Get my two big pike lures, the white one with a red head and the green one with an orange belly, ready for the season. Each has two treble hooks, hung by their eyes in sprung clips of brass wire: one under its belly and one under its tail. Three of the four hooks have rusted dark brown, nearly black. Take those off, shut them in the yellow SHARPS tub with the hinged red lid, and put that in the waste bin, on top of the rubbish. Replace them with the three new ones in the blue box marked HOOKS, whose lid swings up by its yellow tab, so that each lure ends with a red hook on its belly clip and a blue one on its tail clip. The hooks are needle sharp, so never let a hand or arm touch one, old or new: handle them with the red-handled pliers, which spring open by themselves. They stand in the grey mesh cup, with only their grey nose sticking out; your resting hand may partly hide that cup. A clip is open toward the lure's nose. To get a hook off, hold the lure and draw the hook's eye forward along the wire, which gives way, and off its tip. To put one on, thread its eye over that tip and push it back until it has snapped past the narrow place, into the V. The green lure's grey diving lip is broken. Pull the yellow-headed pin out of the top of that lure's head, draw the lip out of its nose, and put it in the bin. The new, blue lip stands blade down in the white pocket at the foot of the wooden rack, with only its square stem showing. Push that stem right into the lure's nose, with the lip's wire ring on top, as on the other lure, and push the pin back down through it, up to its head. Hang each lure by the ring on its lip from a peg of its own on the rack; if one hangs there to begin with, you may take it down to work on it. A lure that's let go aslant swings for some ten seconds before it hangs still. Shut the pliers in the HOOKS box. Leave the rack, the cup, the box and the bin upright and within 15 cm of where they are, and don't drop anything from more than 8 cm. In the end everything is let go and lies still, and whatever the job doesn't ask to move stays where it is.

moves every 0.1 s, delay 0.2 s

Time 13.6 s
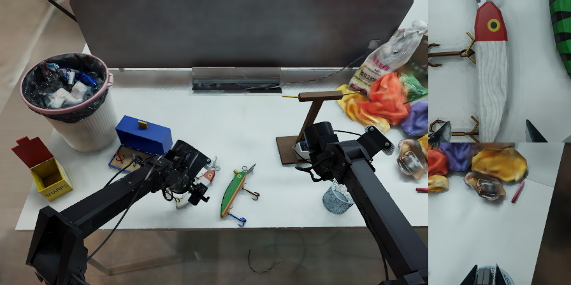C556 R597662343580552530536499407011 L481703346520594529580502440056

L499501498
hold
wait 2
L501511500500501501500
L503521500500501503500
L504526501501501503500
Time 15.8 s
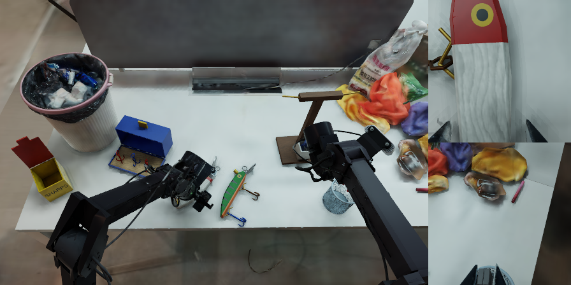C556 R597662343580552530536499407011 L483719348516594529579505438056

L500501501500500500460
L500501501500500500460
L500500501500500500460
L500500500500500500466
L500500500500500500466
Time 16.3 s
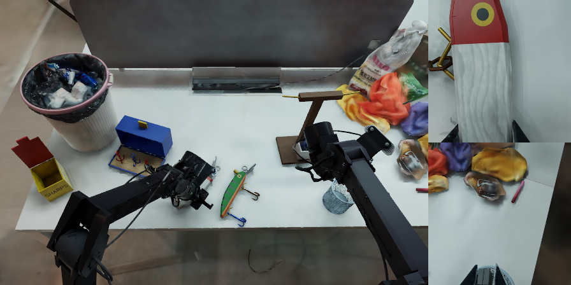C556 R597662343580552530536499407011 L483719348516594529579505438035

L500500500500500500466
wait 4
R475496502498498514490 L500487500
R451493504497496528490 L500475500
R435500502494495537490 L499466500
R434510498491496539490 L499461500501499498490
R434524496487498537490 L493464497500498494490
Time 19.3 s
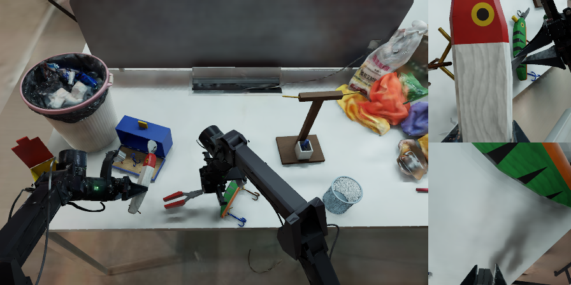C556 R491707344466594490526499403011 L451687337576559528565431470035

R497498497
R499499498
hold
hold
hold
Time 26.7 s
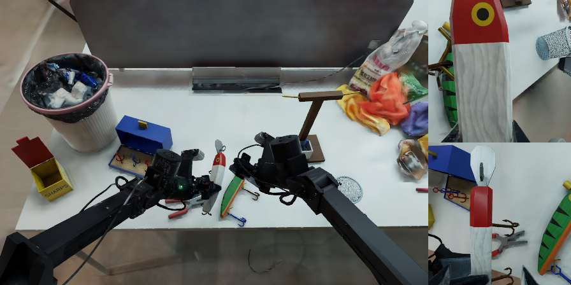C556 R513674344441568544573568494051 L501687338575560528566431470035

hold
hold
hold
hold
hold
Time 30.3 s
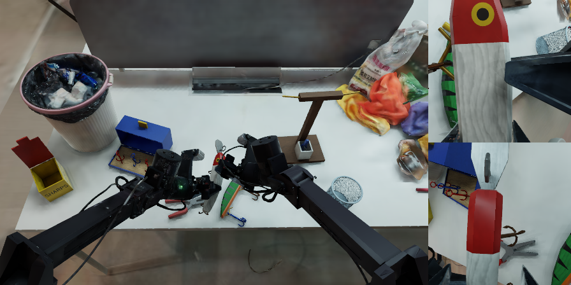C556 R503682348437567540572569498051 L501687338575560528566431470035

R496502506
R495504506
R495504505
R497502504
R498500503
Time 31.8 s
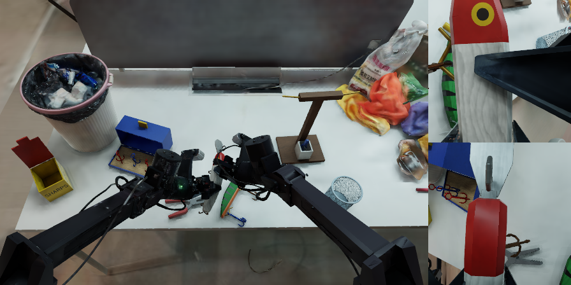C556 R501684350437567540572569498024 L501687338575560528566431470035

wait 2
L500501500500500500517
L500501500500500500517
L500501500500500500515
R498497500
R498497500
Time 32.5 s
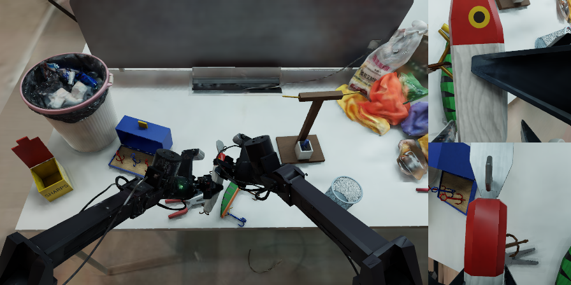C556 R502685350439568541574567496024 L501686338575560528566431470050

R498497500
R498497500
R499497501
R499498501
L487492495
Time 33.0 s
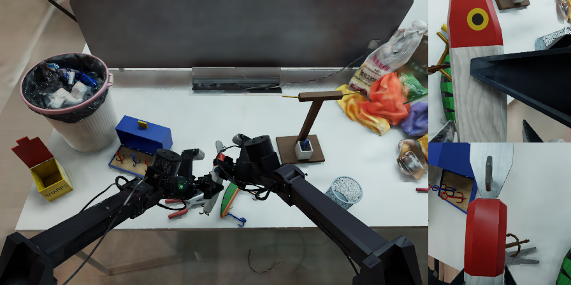C556 R501685350438568540573568497024 L501686338575560528566431470051

L475482489
L467484488505504501500
L466494489510508502500
R512497506499496489490 L464516492520516505531
R525494513499491478490 L464528496530522506531
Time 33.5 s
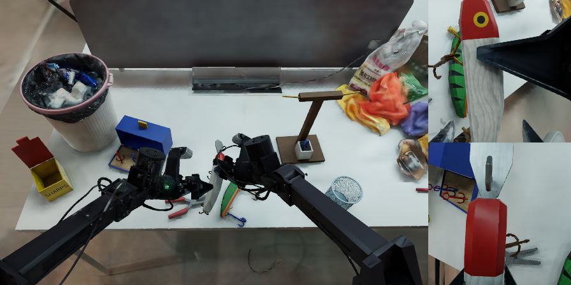C556 R501685350438568540573568498024 L490681335576558530565433463051

R537498515498488469490 L464537501540528507520
R544507512496487465490 L465539504545531506500
R547512509494487464490 L465541504547532507500
R550512510494487465490 L465542503548533507500
R553512511494487466490 L480524501533523504500
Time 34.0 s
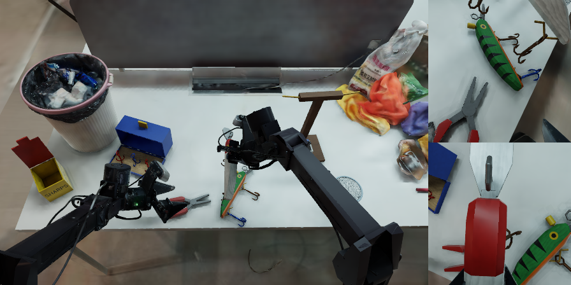C556 R514680360463587531593536511024 L471699336583548528545472415081

R555513511494487466490 L494507498516512501500
R539511503495492476490 L504496497505505499500
R521509494495496487490 L503498498
R507504491496498495490 L502499498
R503503494497499497490 L502499498
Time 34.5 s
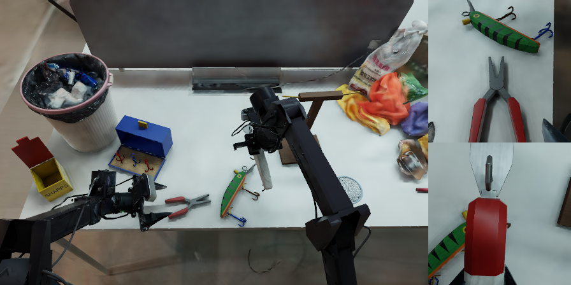C556 R531683366493597524597501525024 L466705337586544525528500404081

R503504494497500497490 L502500498
R504504494497500497490 L501500498
R503503495
R503503497
R502502499
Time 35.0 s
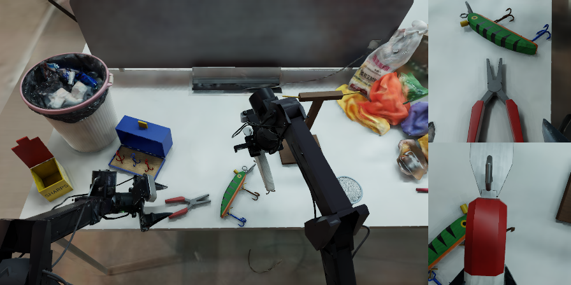C556 R531683364494597522597500526024 L466705337587543524527499404081

hold
hold
hold
hold
hold
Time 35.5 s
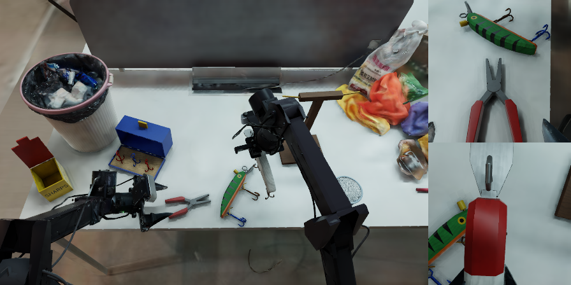C556 R532683364495598521597499526024 L466705337587543524527499404081

hold
hold
hold
hold
hold
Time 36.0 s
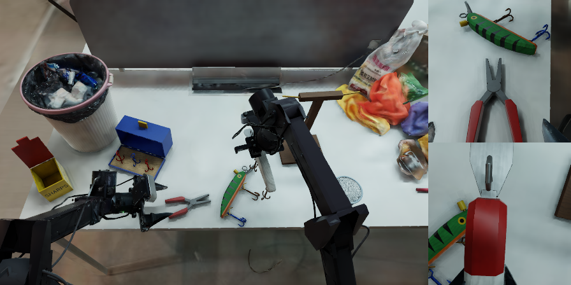C556 R532683364495598521597499526024 L466705337587543524527499404081

hold
hold
hold
hold
hold
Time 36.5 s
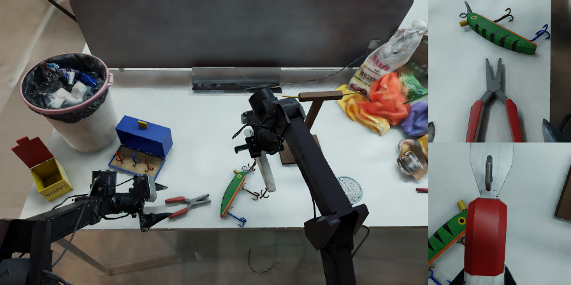C556 R532683364495598521597499526024 L466705337587543524527499404081

hold
hold
hold
hold
hold
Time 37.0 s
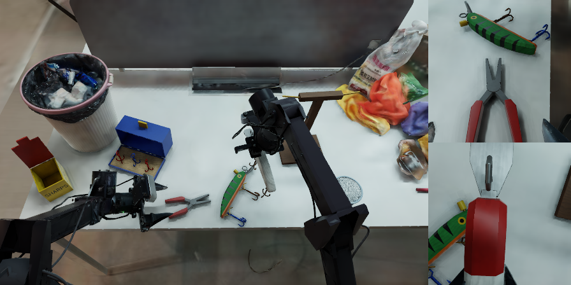C556 R532683364495598521597499526024 L466705337587543524527499404081

hold
L507510502
L512518503
L512519504
L508517507501497501500
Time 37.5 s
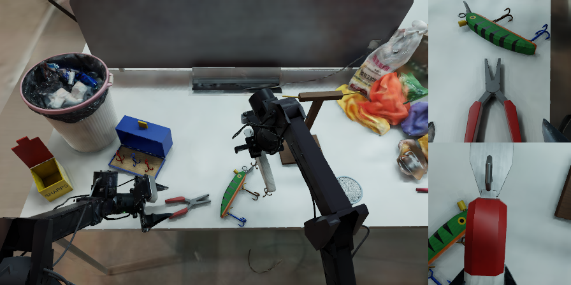C556 R532683364495598521597499526024 L468708336588543523526498403081

L506515507502497501500
L505514506501498502500
L503511506
L502510505
L501510505
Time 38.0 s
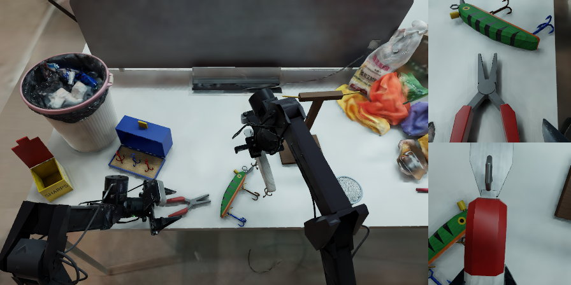C556 R532683364495598521597499526024 L472714337587543523527498404081

L501510505
L500510504
L500508504
L499506503
L499504503
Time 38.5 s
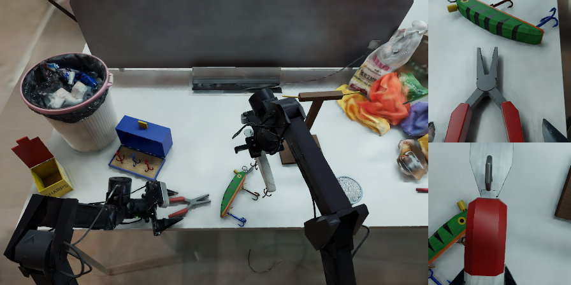C556 R532683364495598521597499526024 L473717338587543524527498404081

L499503503501498501467
L499503503501498501467
L499503503501498501479
L499504503500499502495
L499504502
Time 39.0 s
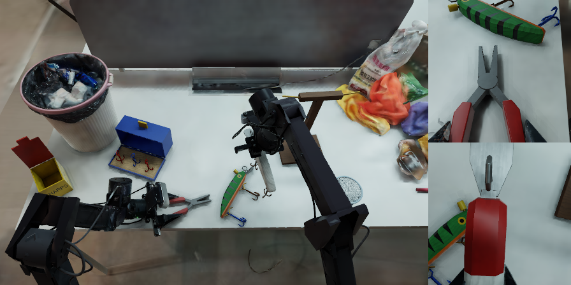C556 R532683364495598521597499526024 L473717338587542524528499404053

L498503502
L498503501
L498503501500499501506
L498503501
L499503501
L499503500
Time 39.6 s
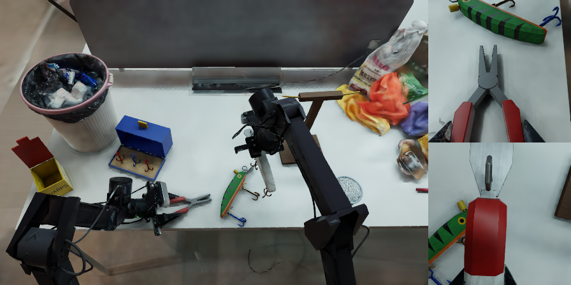C556 R532683364495598521597499526024 L473717338587542524527499404052

L499502500
L499488501
L500473501
L518459511500501499500
L538449522503505495500
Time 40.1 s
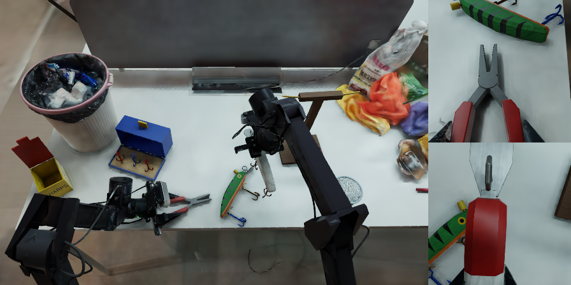C556 R532683364495598521597499526024 L472716339585546526530499405052

L554454527503505494500
L558461528502504494500
L562470529500503495500
L563471532501503495500
L540479518500503496500
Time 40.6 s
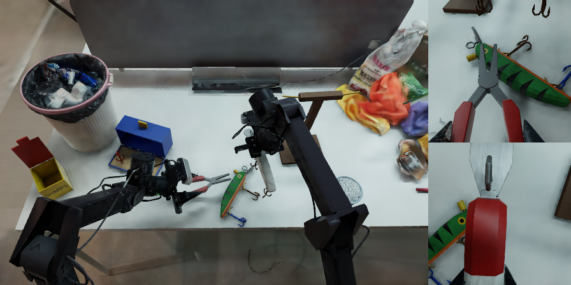C556 R532683364495598521597499526024 L494701352586544526528503404052

L517486504500503496500
L504490497499503496500
L503489498500503496500
L504488497501503496500
L505488497501504496500
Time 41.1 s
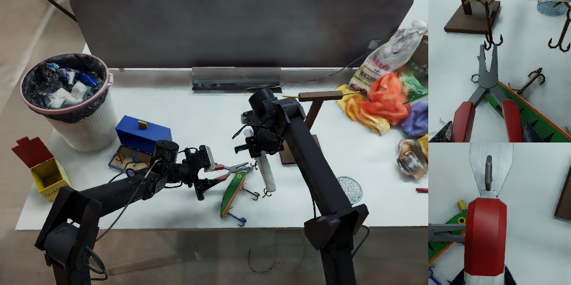C556 R532683364495598521597499526024 L503699357586545526528502404052

L506488497501504496500
L504490498502503496500
L502495498
L501497499
hold
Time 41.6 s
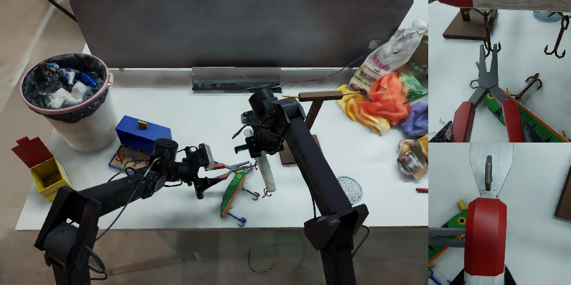C556 R532683364495598521597499526024 L504696357588541524526502403052

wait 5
L505498503500500501500
L510497505500500502500
L513498506
L511504507499499503500
L510507506498499503500
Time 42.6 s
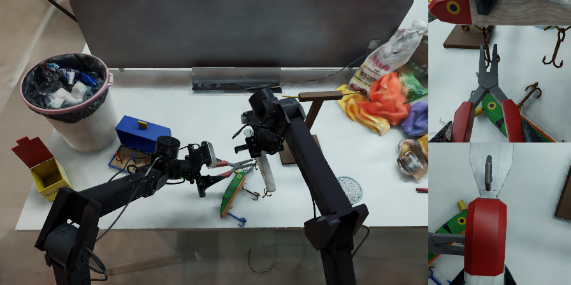C556 R532683364495598521597499526024 L507693358589540523524504403052

L510506506498499502500
L507506504
L502506503
L499506503499498502490
L499505503
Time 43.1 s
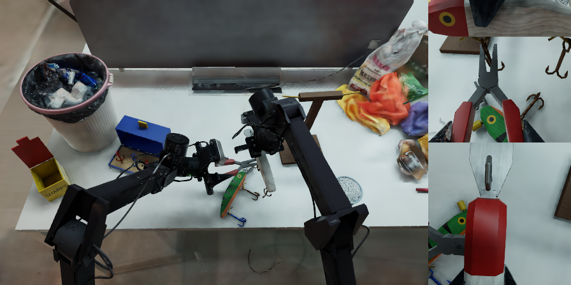C556 R532683364495598521597499526024 L511694359588541522523503403052

L499505503499498502460
L499505502499499501460
L500504500499500501460
L500503500500500501460
L500502500500500501460
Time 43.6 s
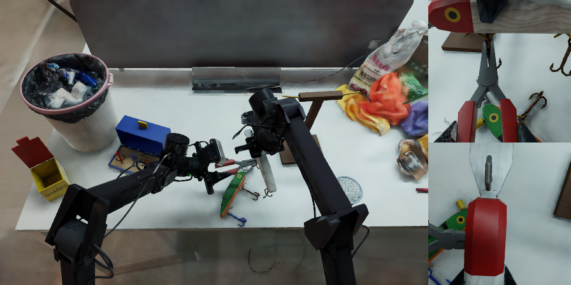C556 R532683364496598521597499526024 L511694359588542524525503403045

L499500502
L499497505
L498496508
L496497510
L495497511
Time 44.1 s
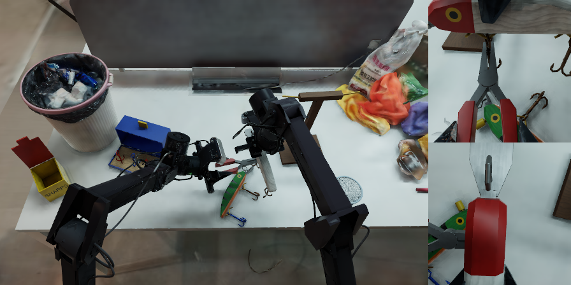C556 R532683364495598522597499526024 L511694361587543523524503403045

R499500498 L495497512
R500500497 L494498515
R500501497 L493498516
R499501497 L493500515501497501490
R499500496 L493501514501496501490
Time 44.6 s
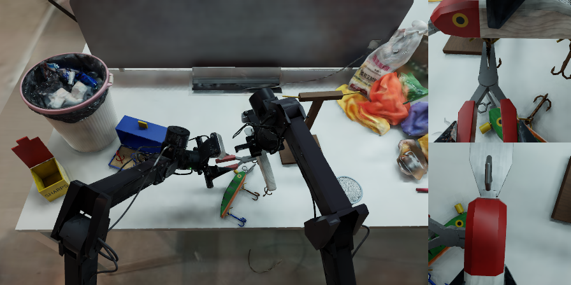C556 R532683365496597522597498526024 L511693363589542519521501402045

R499501496 L492503516502495502490
R499501497 L491503518502495502490
R498500497 L490502520503494502490
R498499496 L490502518503493502490
R498500497 L490501517503493503490
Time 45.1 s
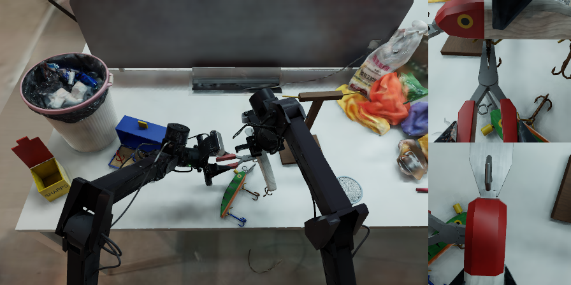C556 R532683365496597522597498525024 L512693364590541516518499402045

R498500498 L491500515503494503490
R499499502 L495499510502496501490
R505498509504502499490 L498498503
R507498510504502498490 L501497501
R507498507503502498490 L500497501
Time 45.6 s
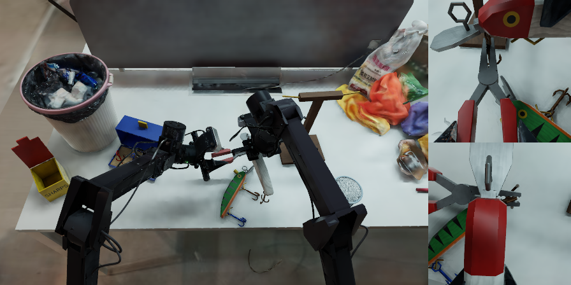C556 R529684362493598518596502528024 L508695369587543523525502403045

R504499504 L500498501
hold
hold
hold
hold
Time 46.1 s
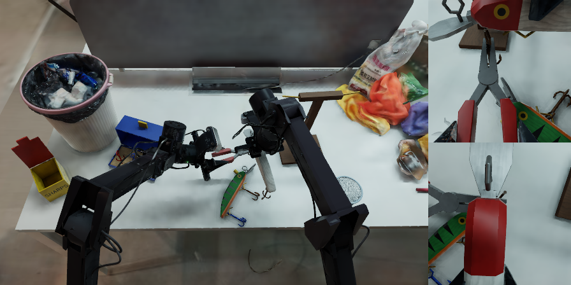C556 R532683364495598521597500526024 L508694370587543523525502403045

hold
hold
hold
hold
hold
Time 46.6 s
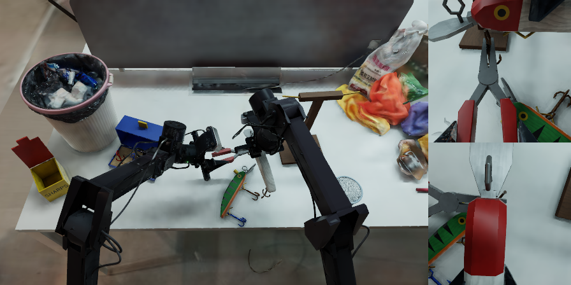C556 R532684364495598521597500526024 L508694370587543523525502403045

hold
hold
hold
hold
hold
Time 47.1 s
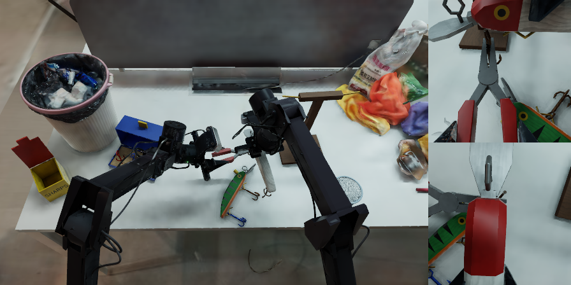C556 R532684364495598521597500526024 L508694370587543523525502403045

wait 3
L479500495500499500490
L459500490499498500490
L441492487495490501490
L435484485492482502490
L434481483489477502490
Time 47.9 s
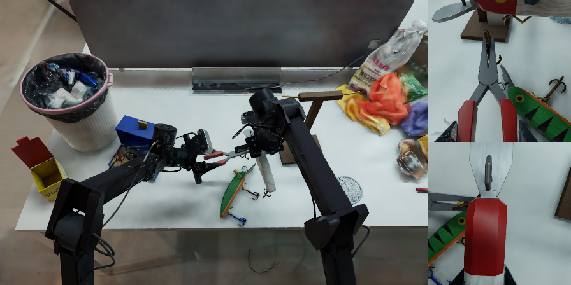C556 R532684364495598521597500526024 L495694367585544528531500405045

L434482482488475502490
L431486482486473503490
L429487483484473503490
L430488483484472503490
L430490481483471503490
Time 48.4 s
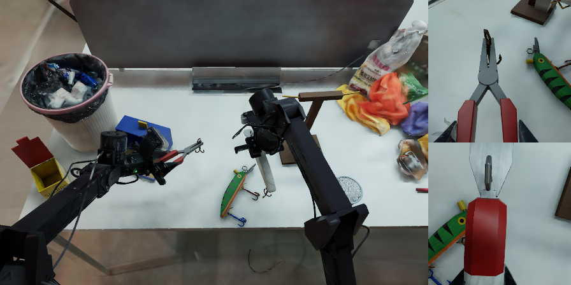C556 R532684364495598521597500526024 L463682361567553551565489425045

L430491481482470503490
L429490481482470503490
L428489482483469503490
L428491482482468503490
L429495481481467503490
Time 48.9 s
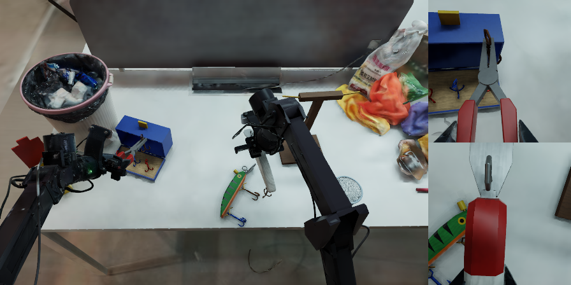C556 R532684364495598521597500526024 L429675355536569563593481468045

L429499479481466503490
L428506478480464503490
L427509477480463502490
L427511477480463502490
L428511476480463503490
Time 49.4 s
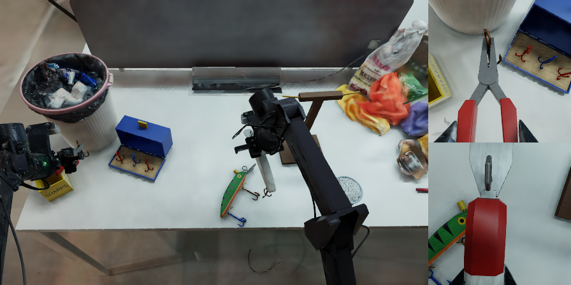C556 R532684364495598521597500526024 L394672348498585552596486526045

L456509482486476502490
L484507489492490500490
L501504495496498499490
L502503498
L501503497
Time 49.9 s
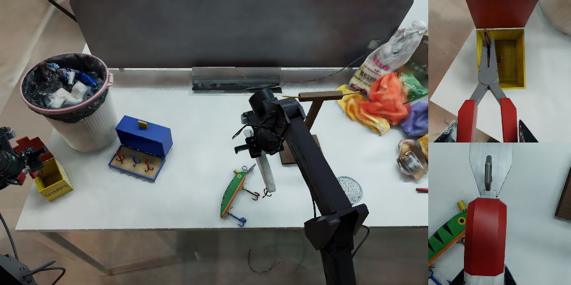C556 R532684364495598521597500526024 L375674343481592534582496557045

L500503497
L500503498
L500502499
hold
hold
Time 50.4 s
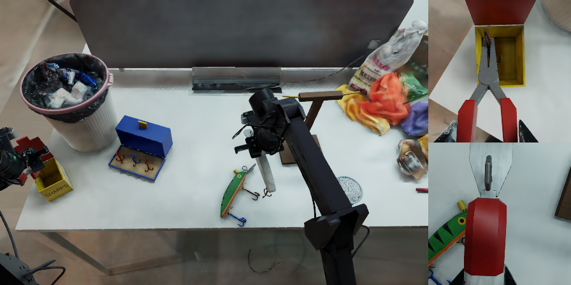C556 R532684364495598521597500526024 L375674343481593533582497557045

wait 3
L500511499
L499522499
L499526500
L498519503
L498513503
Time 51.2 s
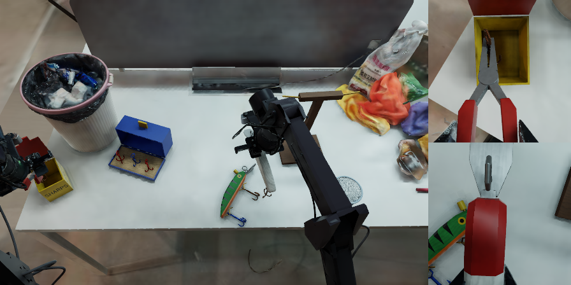C556 R532684364495598521597500526024 L376682342482594530582497557045

L499510503
L499508502
L499507502
L499506502
L499505501
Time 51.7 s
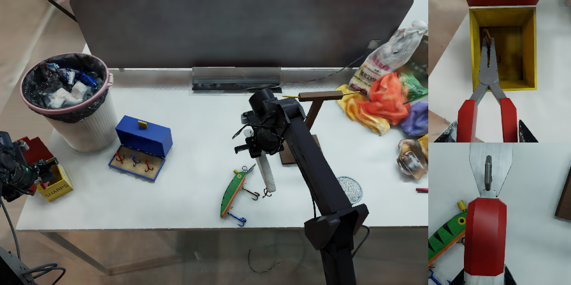C556 R532684364495598521597500526024 L376689342482593531582497557045

L499505501
L500504501
hold
L499499501
L499499501501501500514
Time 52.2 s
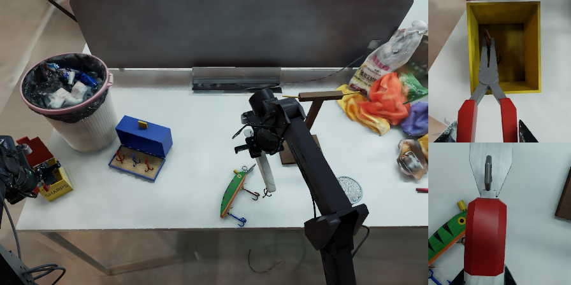C556 R532684364495598521597500526024 L376692342482593531582497557045

L499499501501501500506
hold
L501499502
hold
hold
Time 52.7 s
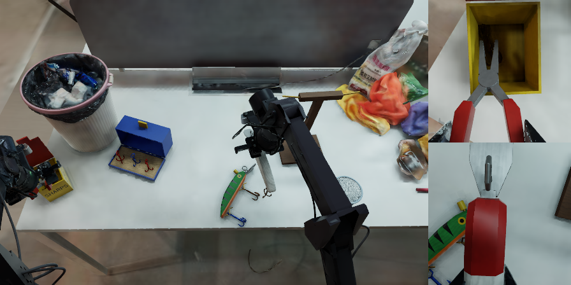C556 R532684364495598521597500526024 L376692342481593532582497557053

L500500500500500500507
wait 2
L500482500
L500463500
L510464499504504501500
L521476495506507501500
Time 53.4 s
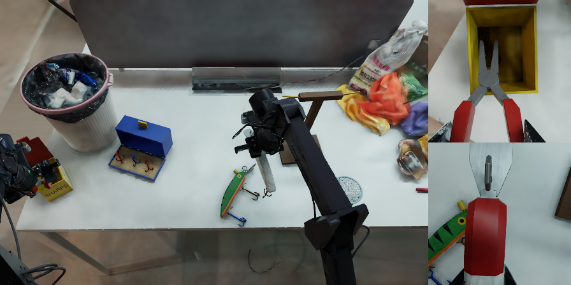C556 R532684364495598521597500526024 L375685343481592533582497557053

L541500494511515502500
L553514497516520503500
L560522500518521504500
L559521503519519505500
L558521503518517504500
